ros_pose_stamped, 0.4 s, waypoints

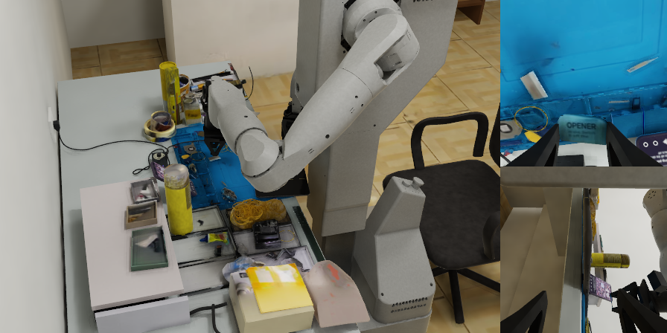R 122 -185 -2, 43 90 0, 0 0 100, 59. L 391 -93 88, 4 0 -100, 19 98 0, 38. Camera 680 1550 1299, -19 -77 -61, -97 24 0
right_pose: {position: {x: 0.1216, y: -0.1849, z: -0.0025}, orientation: {x: 0.155, y: 0.691, z: 0.688, w: 0.157}}
right_gripper: {position: 0.0592}
left_pose: {position: {x: 0.3912, y: -0.0927, z: 0.0879}, orientation: {x: 0.093, y: 0.995, z: 0.000, w: 0.022}}
left_gripper: {position: 0.0378}

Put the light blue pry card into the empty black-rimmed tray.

right_pose: {position: {x: 0.1218, y: -0.1850, z: -0.0024}, orientation: {x: 0.155, y: 0.691, z: 0.688, w: 0.157}}
left_pose: {position: {x: 0.3939, y: 0.0639, z: 0.0865}, orientation: {x: 0.021, y: 0.999, z: 0.005, w: 0.039}}
left_gripper: {position: 0.0313}
